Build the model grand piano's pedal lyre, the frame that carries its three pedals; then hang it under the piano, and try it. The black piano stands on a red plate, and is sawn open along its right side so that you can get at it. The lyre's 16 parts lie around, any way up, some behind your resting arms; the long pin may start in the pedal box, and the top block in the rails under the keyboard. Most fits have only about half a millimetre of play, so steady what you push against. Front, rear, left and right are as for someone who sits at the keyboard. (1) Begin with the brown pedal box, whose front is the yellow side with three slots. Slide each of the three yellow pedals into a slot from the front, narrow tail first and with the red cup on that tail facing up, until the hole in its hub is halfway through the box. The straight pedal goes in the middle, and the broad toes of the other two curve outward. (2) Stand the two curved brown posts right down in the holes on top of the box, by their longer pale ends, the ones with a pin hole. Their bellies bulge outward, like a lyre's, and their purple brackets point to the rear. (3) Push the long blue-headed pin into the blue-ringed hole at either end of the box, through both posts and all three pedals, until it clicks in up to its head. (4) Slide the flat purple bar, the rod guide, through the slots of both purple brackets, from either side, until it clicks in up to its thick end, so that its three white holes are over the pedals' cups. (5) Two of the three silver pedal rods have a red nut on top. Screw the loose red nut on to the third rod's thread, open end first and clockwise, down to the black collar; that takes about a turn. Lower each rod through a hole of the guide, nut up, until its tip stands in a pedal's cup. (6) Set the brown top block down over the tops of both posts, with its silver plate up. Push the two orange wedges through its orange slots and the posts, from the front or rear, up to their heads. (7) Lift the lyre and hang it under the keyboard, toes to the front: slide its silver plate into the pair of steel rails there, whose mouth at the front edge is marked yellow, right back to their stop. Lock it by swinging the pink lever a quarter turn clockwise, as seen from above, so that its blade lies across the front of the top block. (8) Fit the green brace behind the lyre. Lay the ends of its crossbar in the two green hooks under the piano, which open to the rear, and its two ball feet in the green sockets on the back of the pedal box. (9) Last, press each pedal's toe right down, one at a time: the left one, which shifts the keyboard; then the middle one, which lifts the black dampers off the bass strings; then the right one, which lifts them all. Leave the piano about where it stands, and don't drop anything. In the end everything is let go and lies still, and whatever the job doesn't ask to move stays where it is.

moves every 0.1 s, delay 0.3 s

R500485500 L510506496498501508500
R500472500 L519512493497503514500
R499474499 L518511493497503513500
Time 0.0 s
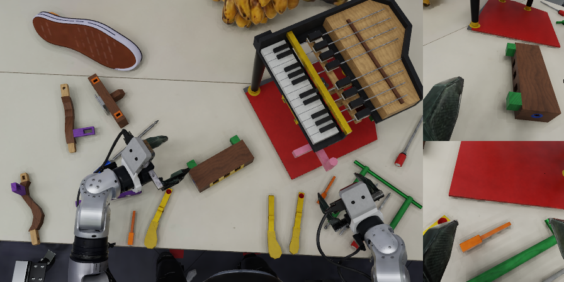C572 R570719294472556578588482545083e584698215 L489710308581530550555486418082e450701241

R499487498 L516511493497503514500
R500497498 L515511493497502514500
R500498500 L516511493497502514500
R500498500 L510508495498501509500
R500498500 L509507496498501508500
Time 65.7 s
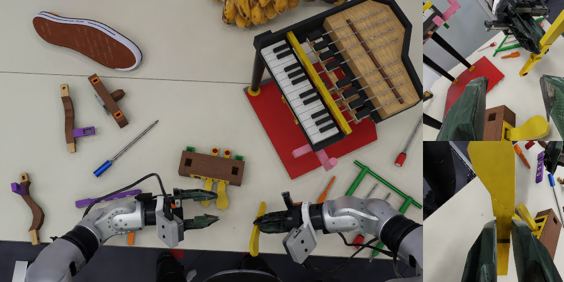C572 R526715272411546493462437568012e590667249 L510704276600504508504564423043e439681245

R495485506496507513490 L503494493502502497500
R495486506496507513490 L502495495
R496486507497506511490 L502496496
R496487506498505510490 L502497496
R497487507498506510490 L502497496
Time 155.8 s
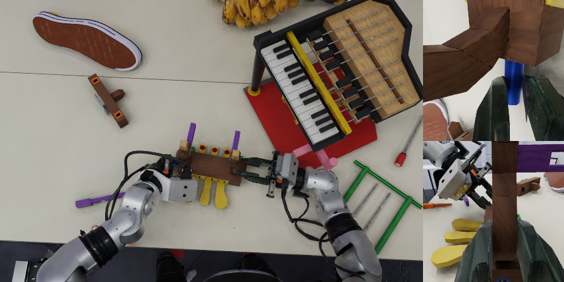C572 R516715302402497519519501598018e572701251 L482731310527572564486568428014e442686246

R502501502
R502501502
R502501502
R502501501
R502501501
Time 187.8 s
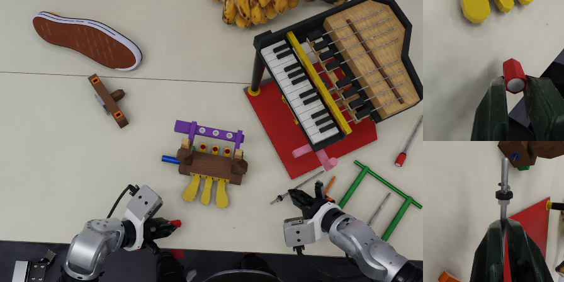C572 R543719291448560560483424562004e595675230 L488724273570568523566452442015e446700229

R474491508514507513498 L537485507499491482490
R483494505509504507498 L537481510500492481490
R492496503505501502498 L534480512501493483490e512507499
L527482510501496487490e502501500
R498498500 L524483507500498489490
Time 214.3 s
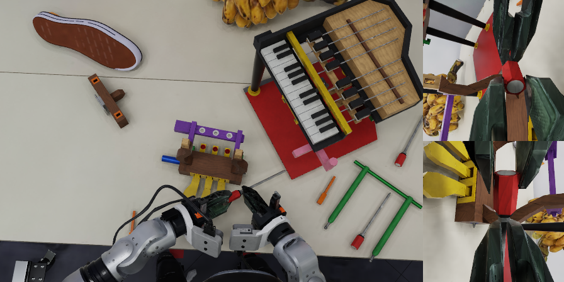C572 R520713290448538577505412547004e569710219 L516710285584530546497586449016e442694233

L501500500500500500519
L501500500500500500519
R501502501 L500500500500500500514
R506503503498503499497 L498499502
R506503503499503499497 L499499502
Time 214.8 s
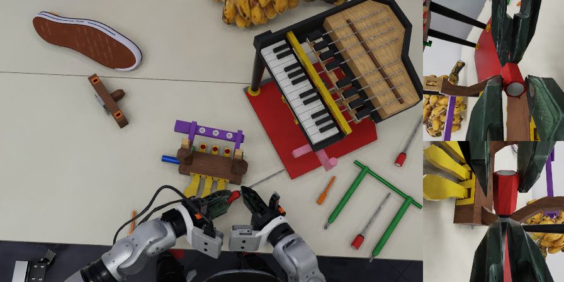C572 R518712289445536576504411546004e569710219 L516710285584530545496587450032e442695233

R504503502 L499499502
R502502501
R502502501
hold
hold
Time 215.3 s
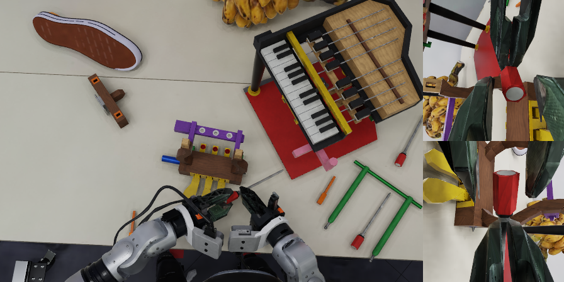C572 R519712290447537576505412546004e569710219 L516709285584530545496587450033e442695233

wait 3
R501499499
R502497499499501501497
R501497499 L500500500500500500466
R500497499 L500500500500500500466
R499498499 L500500500500500500481
L500500500500500500485
L500500500500500500485
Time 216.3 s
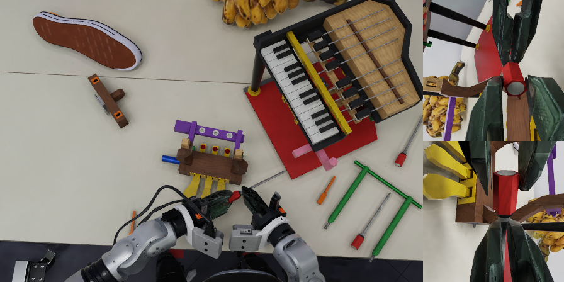C572 R520712290448538577506412547004e569710219 L516709285584530546496587450016e442695233

L500500500500500500485
hold
hold
hold
hold
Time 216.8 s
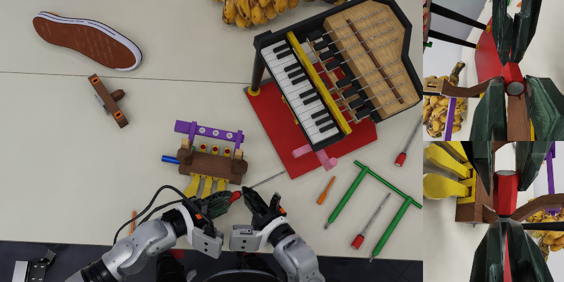C572 R520712290449538577506412547004e569710219 L516709285584529545496587450016e442695233

L499501500517506510490
R500499499 L499501500534512519490
R500501499 L500502500546517526490
R500502498 L500503500549517528490
R500502499 L500503499549517529490
R500502499 L500503499550517529490
Re495502496 L500502499550518529490
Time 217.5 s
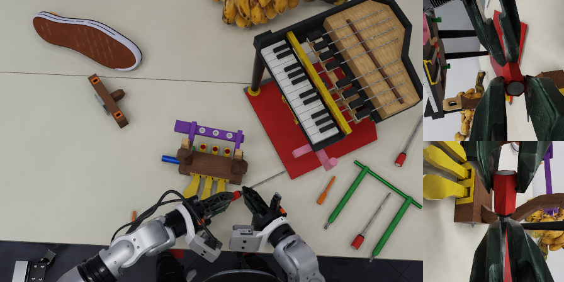C572 R520712290449537577507412547005e569710219 L516709285584529545473596490016e441692234

R499502500e494502496 L500503499550518529490
R499503500 L499503500550517529490
R499503500499500500497 L499503500550517529490
L500502500533511519490
R499502499 L499503497513505507490
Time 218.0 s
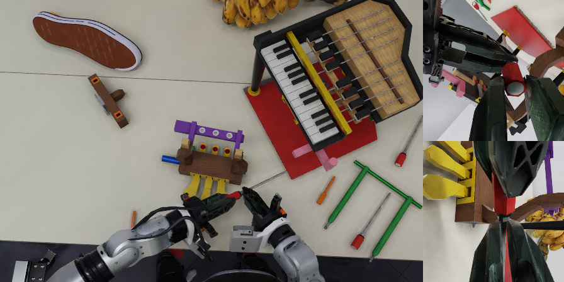C572 R520712289449537577506412547005e568711217 L516709285584529545446549569016e439688238

R500505498 L499507496
R500502499 L499503498
L499502500
hold
hold
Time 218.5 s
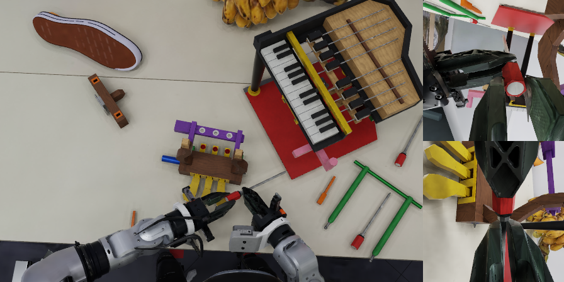C572 R520712289449538577506412547004e567711217 L516710285584530545449519584016e438680243

hold
R500499500
L500500500501500500519
L500500500501499500519
L500500500500499500514
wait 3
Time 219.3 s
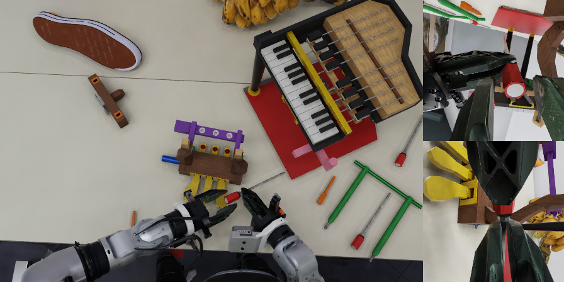C572 R520713289448538577507412548004e567711217 L516710285584530545448518584032e438680243

hold
L500500500481493489500
L500500500462487479500
L500499500449482471500
L501499500446481469500
L501499500445481468500
L501499500445481468500
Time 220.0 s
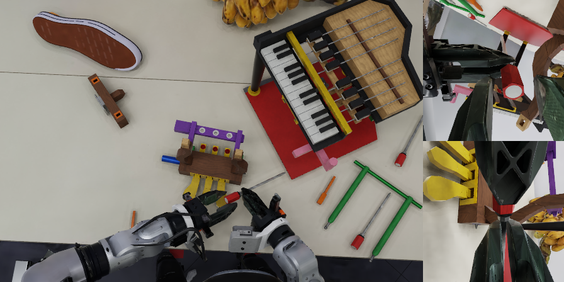C572 R520713289448538577507412548004e567711217 L515710285584531546445547569033e438680243

L501498499445481468500
Re494502497 L502498499445481468500
Re494502497 L501499499445481468500
L501499500445481468500
R502502500 L501498500446481469500
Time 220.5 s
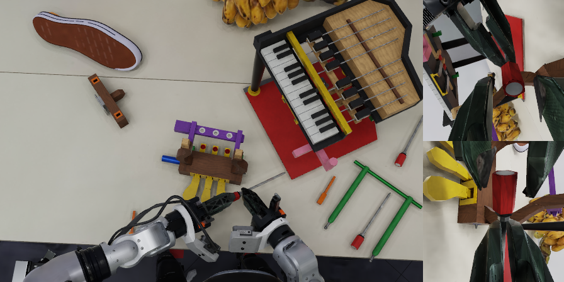C572 R520712289448538577507413548004e567711217 L516710285584530546475595483033e438682241

L501497500446481469500
L501498500446481469500
L501498500446481468500
L501498500446481468500
L500498500445481468500
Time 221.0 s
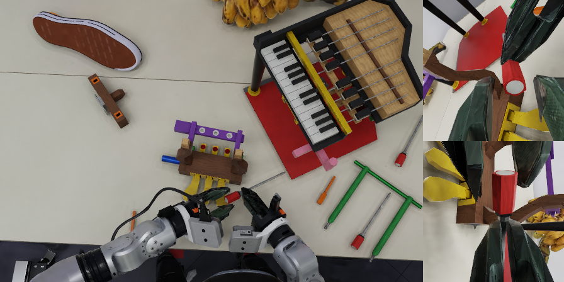C572 R520712289448537577507412547004e566711216 L516710285584530546523557421033e439685239

L500499501445481469500
L499499501445480469500
Re494502498 L499499501445480469500
Re493502497 L499499500445480469500
L500499501464487480500
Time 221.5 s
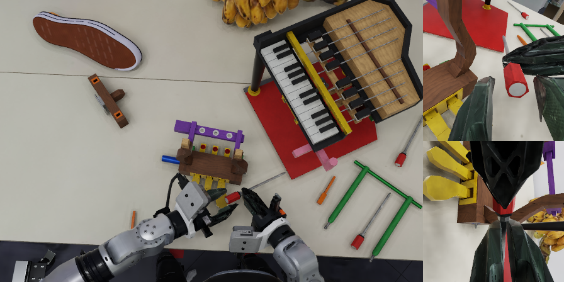C572 R520712289448538577507412548004e566711216 L516710285584530545554467422033e440688238

L500499501483494490500
L499499502497499498500
hold
hold
hold
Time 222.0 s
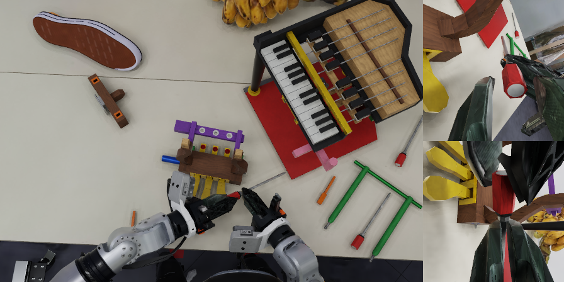C572 R520712289448538577507412548004e564711215 L516709285584530545547419466033e441691236

hold
R499500501
R499500501500500499497
L500500500500499500466
L500500500500500500466
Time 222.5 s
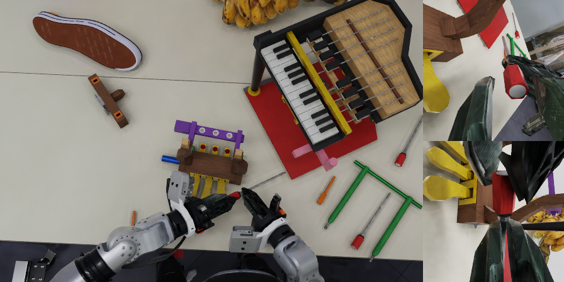C572 R520712289448538577507412548004e564711215 L516710285584530545547418466033e441691236

L500500500500500500481
L500500500500500500484
L500500500500500500484
L500500500500500500484
hold
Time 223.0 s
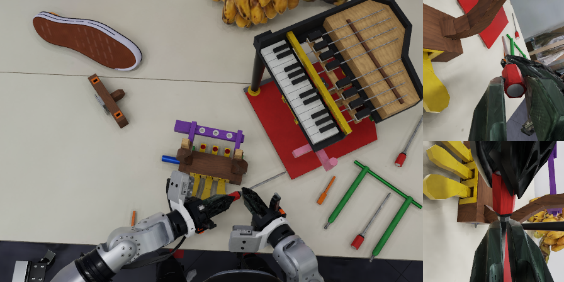C572 R520713289449538577506412548004e564712216 L516709285584529546547418467016e441691236

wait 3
L500500500516506509490
L500500500533512519490
L500501499546516526490
L500501499549517528490e500500499
L500501499549517528490
R500500500 L500501500549517528490
L500501499549517528490
R500499500 L500501500549517528490
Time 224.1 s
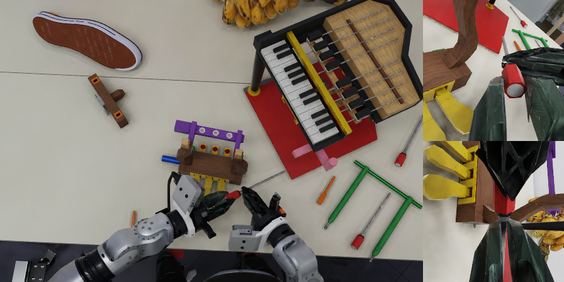C572 R520712290449538577506412547005e564712216 L516709286584529546554462425016e440690237

Re495501497 L500500499549517528490
Re494501497 L500500499549517528490
L500501499533512518490
L501502499516506509490
L500501499504502503490
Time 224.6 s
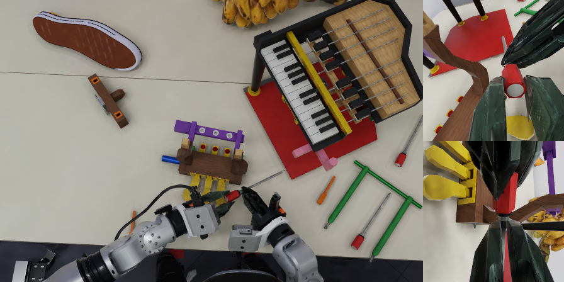C572 R520712290449538577506412548005e563712216 L516709285584529546531542415016e440689237

hold
hold
R500499501500500499498
L500501500501500501518
L500501500501500500518
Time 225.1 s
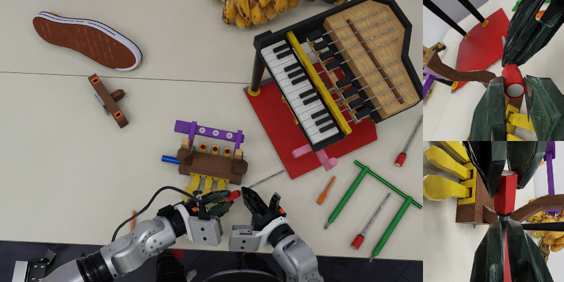C572 R520712290449538577506412548004e563712215 L516709285584529545519562424016e439688238

L500500499500500500514
hold
hold
hold
hold
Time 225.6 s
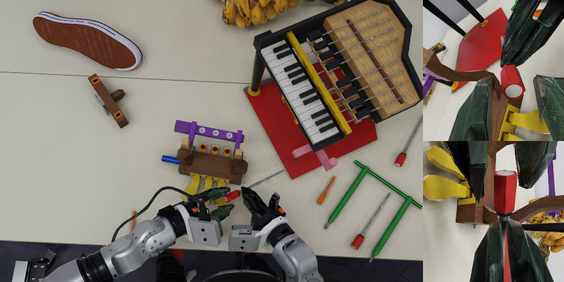C572 R520712290449539577505412548004e563712216 L516709285584530545518563424033e439688238

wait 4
R512498499495499505498
R525497498490499511498
R527495496487498515498 L488496493
R522494496487498516498 L476491486
R513495498491498511498 L481489488
R512496498491498511498 L508481495497508497500
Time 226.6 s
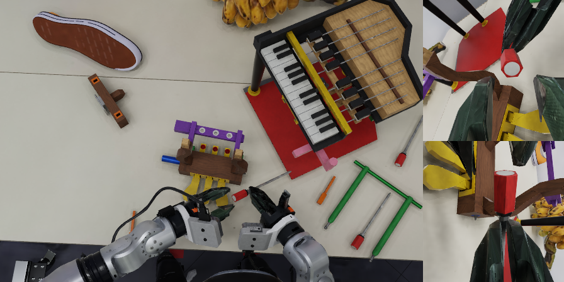C572 R526712289445541573512418556004e566711216 L514710285584530546519562424033e438686237

R514497498489498512498 L527477500492513498500
R518496497486498514498 L532478500487516500507
R519494497486498515498 L531482499485516501507
R519493497486499515498 L528486499485515502500
R518493498488499513498 L524490501486513502500
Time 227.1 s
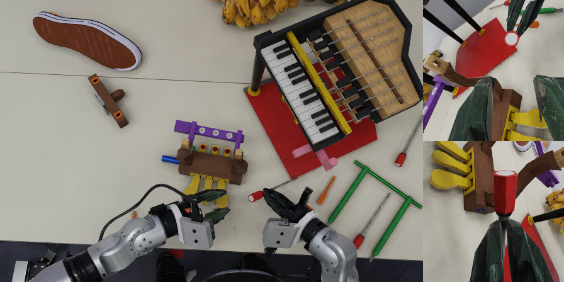C572 R531709288434540564524431568004e571709216 L517701282589532533509558419036e438681240

R516493498490499511498 L518493501488510502500
R524487495490499511498 L521489502488511502500
R532480492489500511498 L526484503487513502500
R525483495493501508498 L518489503490509502500
R514491498497501505498 L505498503494503502500
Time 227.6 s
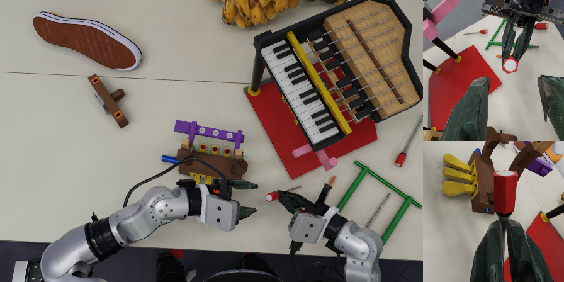C572 R538706286425538555532449580004e574708218 L529694281593537507489544411040e446683254

R506497501 L499502502
R505499501 L500499502
R504499501 L500499503
R504499501 L500498502
R503500501 L501498501
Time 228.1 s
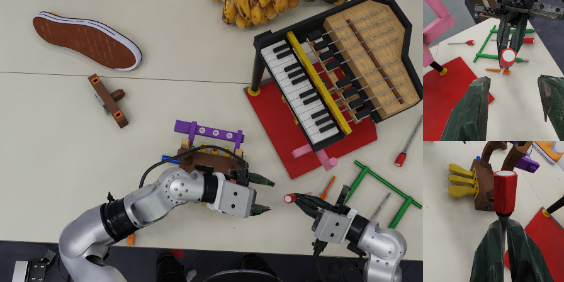C572 R543702284422536552535456583004e576706219 L533691281592538496481536408040e451681260

R502500501 L501498500
hold
hold
hold
L508503500
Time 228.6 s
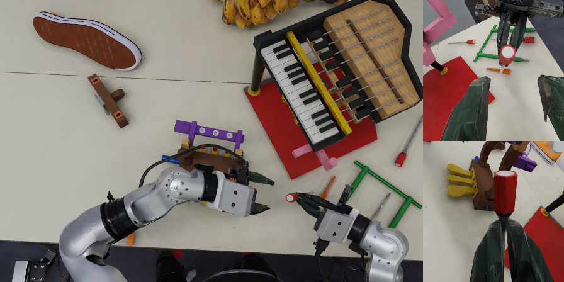C572 R544701284423535553536456582004e577706219 L533691282592539496481536408040e452681261

L515505500
L517508501
L513509503
L507506503
L506505503
L506504502
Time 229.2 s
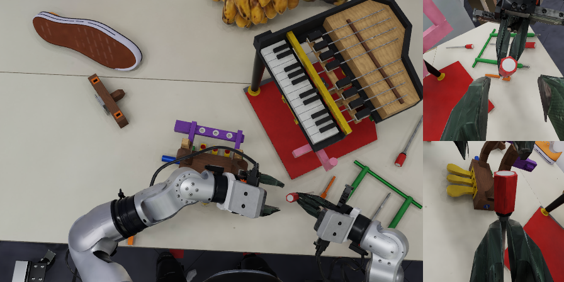C572 R544701284423535553536456582004e577706219 L538692281593538494480535408040e455682263

L507504502
L507504502
L508504501
L507504501
L504503502
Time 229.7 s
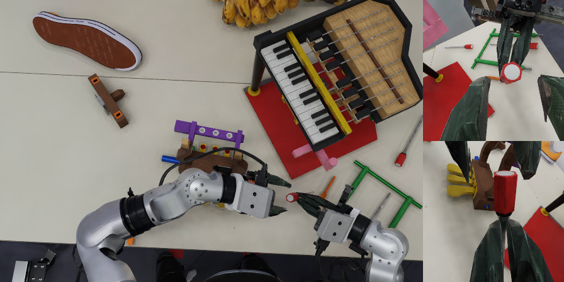C572 R544701284423535553536456582004e577706219 L542694281592538495481535408040e458684264

L501502502
L500501501501499500460
L500501501501499500460
L500501501501499500475
L500501500500500500485
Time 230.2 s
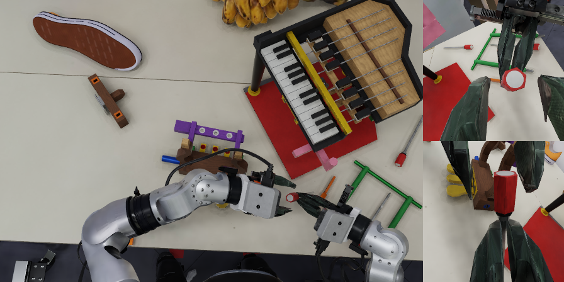C572 R544701284423535553536456582004e577706219 L544695281592538495481535408025e459684265

L500501500500500500485
L500501500500500500485
hold
hold
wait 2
R500500500500500500516
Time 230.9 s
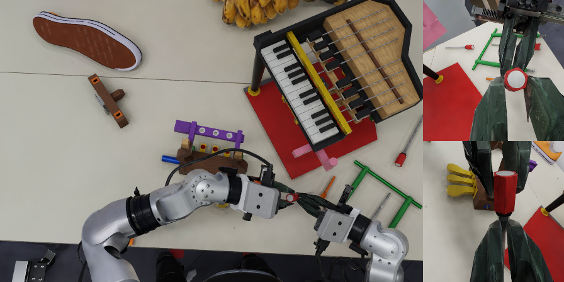C572 R544701284423535553536456582004e577706219 L544695282592538496481535408016e459684265

R500500500500500500516
R500500500500500500511
hold
hold
hold
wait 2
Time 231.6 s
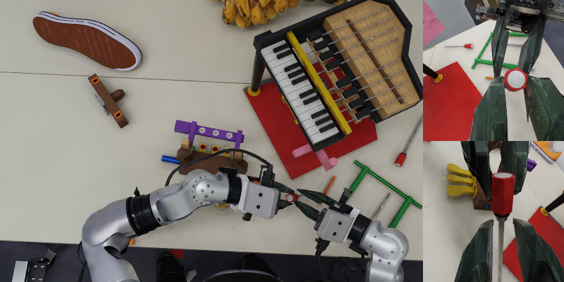C572 R544701284423535553536456582018e577706218 L543695282592538496481535408016e459684265

hold
R507497495 L492489508498495502490
R514493491 L483479516495490505490
R513493491 L484480514494490505490
R515492490e512487488 L485479514493489505490
R517492488e514484484 L484476517492487505490
R514493491 L485480516493489505490
R505497506502504507500 L486479516492488505490
R499505518501506510500 L484476519492486506490
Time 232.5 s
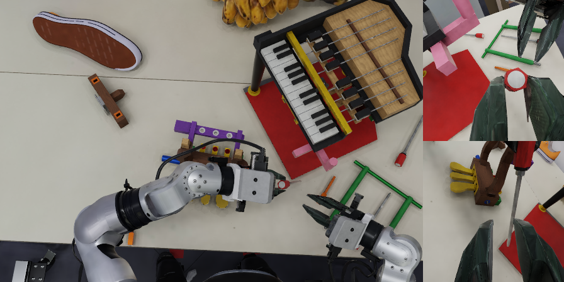C572 R550699280423537552535457583018e579704216 L537686288589545507493528404016e458676266

R497508518500506509500e494506505 L486479517493488505490
R497511520500506509500 L485479518492487505490
R495512522500507511500 L483476521491486506490
R496510519500506509500 L485479517492488504490
R496511519500506509500 L483482518491488505490
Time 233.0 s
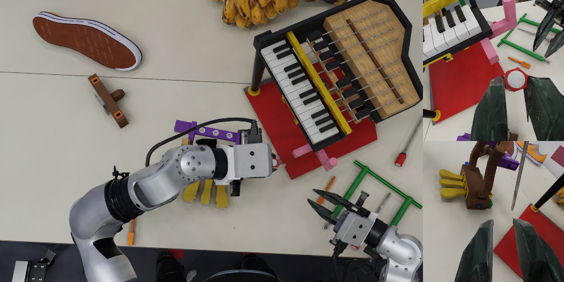C572 R551699285423526558546460579018e578704216 L532676295583553516507520402016e460665268

R496512523501507510500 L480480519490486506490
R496510519500506509500 L483482517493488505490
R498507509499503503500 L477488520492487506490
R499503502 L472489522491486507490
L475489520494487506490
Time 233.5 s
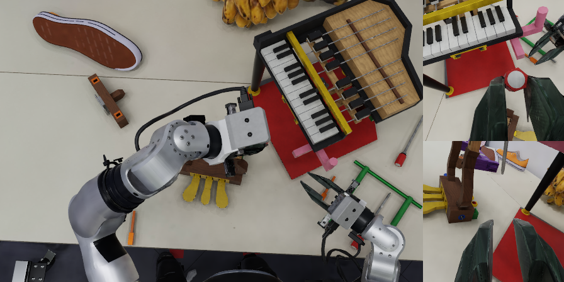C572 R549703295426512567561468573018e574708219 L526664303575561525523511403016e463653268

L470497520493486505490
L466500520492487506490
L465498520494487506490
L465502519495488505490
L469507514496491504490
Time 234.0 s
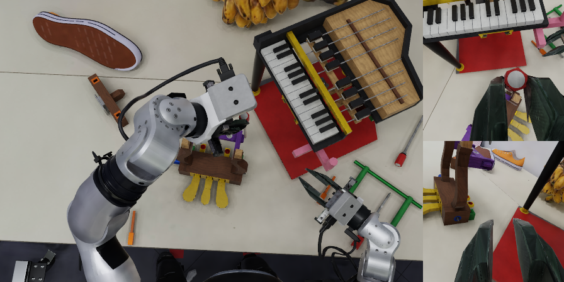C572 R549704296427512567561469572018e573709220 L518660309567569529536504407016e466645266

L472506512497492504490
L477504510498494503490
L480503508498494503490
L483503507499495502490
L486501505500496502490
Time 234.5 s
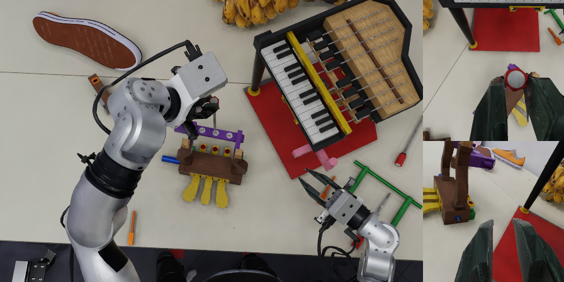C572 R549704296427513567561469573018e573709220 L506661315559575532547501412016e466642265

L490503504500497502490
L493507503500497502490
L495509503
L497509502
L498505501
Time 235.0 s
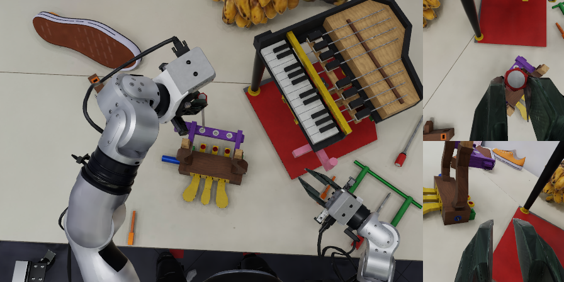C572 R549704296427513567561468573018e573709220 L502662317556576533550500413016e466642265

L497502500
L497500501
L496500501
L497500501
L497501501
